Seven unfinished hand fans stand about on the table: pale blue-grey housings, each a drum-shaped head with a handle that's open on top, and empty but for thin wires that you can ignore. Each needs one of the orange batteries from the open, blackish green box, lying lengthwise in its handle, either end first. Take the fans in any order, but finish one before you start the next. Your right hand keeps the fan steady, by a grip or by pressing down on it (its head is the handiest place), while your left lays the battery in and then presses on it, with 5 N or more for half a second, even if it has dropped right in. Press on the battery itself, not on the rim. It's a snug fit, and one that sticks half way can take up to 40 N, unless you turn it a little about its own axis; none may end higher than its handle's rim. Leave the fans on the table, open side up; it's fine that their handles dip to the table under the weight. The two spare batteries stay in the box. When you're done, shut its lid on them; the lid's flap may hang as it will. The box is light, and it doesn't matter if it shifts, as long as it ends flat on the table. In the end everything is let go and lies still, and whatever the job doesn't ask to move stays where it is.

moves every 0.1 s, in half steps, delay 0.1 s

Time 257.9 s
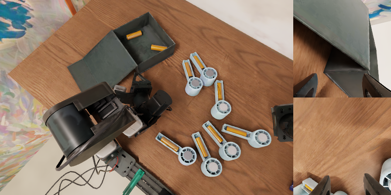C571 R603641285525586545517542411038 L487657324473532591523410538050

R514450513512502492500 L497492503
R514450513512502492500 L497490503
R512452512512502492500 L497492503
R512452512512502492500 L497490503
R512452512512502492500 L497490503
R513452510512502492500 L497490503
R513452510512502492500 L497490503
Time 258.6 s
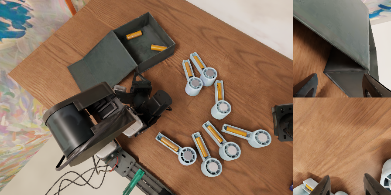C571 R603640285525585545517542411038 L487657324473532591523410538050

R513456510512502492500 L497490503
R511460509510502493500 L497490503
R512460508510502493500 L497492503
R512460508510502493500 L497492503
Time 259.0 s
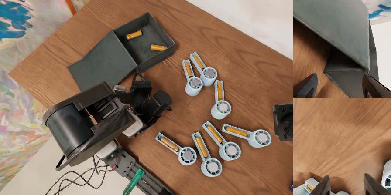C571 R603640286525585546517543411038 L487657324473531591523410538050

R512462508510502493500 L498492504
R512462508510502493500 L498494504
R510462507510502493500 L498494504
R512462508510502493500 L499494502
R512462508510502493500 L499494502
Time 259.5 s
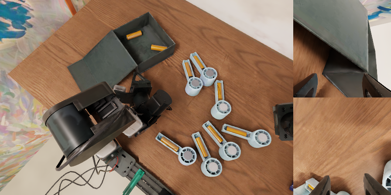C571 R603639286525585546517543411038 L487656325472531591522410537050

R512462508510502493500 L499494502
R512462508510502493500 L499496502
R510462507510502493500 L499496502
R511468505510502493500 L499496502
R510478502506502496500 L499496502
